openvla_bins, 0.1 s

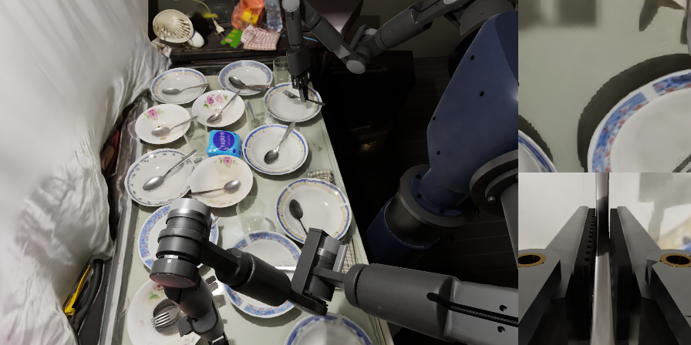R 172 -286 1142, 22 71 67, 68 -60 41, 6. L -88 323 630, 4 60 80, -43 -71 56, 74. Camera 850, 0 -57 -82

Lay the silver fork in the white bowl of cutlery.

121 120 109 127 128 128 0 131 109 130 127 133 141 244
